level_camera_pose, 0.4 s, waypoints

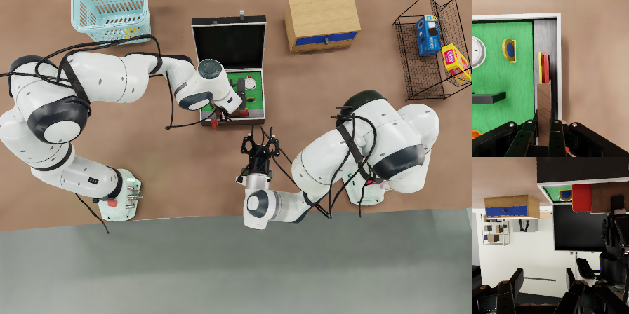R 86 986 303, 9 0 100, -100 0 9, 63. L -51 1103 416, 10 100 0, 3 0 -100, 17. Camera 1217, -1 98 20, 100 1 0
R521747326509500600400500509063 L487776354510600500503500400017

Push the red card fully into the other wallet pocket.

R521747326510500600400500510063 L487780354510599500503500400000
